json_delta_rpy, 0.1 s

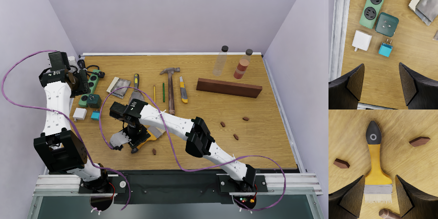R 196 148 61, -17 16 -97, 72 70 -1, 49. L 353 403 201, 54 15 -83, 27 -96 0, 57. Camera -163 35 942, 50 0 -87, -1 -100 0

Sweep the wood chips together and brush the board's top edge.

{"right": {"position": {"x": -2.1, "y": -1.0, "z": -6.8}, "rotation": {"roll": -0.9, "pitch": -0.5, "yaw": -0.1}, "grip": 0.61}, "left": {"grip": 0.68}}
